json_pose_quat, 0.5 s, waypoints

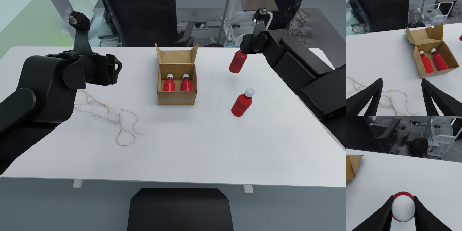R 784 -266 168, 76 7 -65, 11 -99 1, 29. L 551 208 284, 79 -17 -58, -21 -98 1, 60. Base. Camera 219 23 580, 50 2 -87, 0 -100 -2
{"right": {"position": [0.784, -0.266, 0.168], "rotation": [0.017, -0.906, -0.050, -0.419], "gripper": 0.029}, "left": {"position": [0.551, 0.208, 0.284], "rotation": [0.051, 0.884, -0.092, 0.455], "gripper": 0.060}, "base": [0.000, 0.000, 0.000]}

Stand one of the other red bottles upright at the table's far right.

{"right": {"position": [0.821, -0.296, 0.138], "rotation": [0.006, -0.911, -0.017, -0.411], "gripper": 0.000}, "left": {"rotation": [0.052, 0.884, -0.092, 0.455], "gripper": 0.061}}
